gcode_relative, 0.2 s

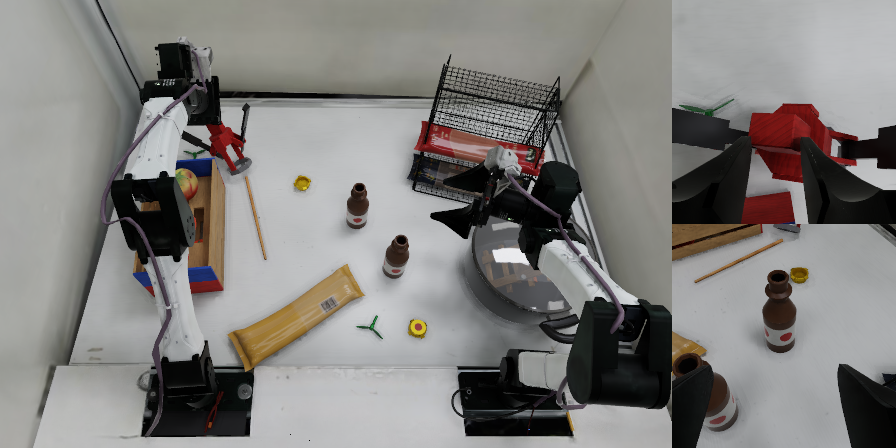R 323 -168 206, 40 91 -9, 92 -40 0, 80. L 578 330 147, 66 -6 -74, -3 -100 5, 33. Camera -155 46 951, 49 -1 -87, 0 -100 1

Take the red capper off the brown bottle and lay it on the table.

T1 G91 G1 X0.0 Y0.0 Z0.0 A0.0 B0.0 C0.0 S79.7
T2 G91 G1 X-1.4 Y23.4 Z-17.4 A0.4 B2.9 C2.4 S30.0
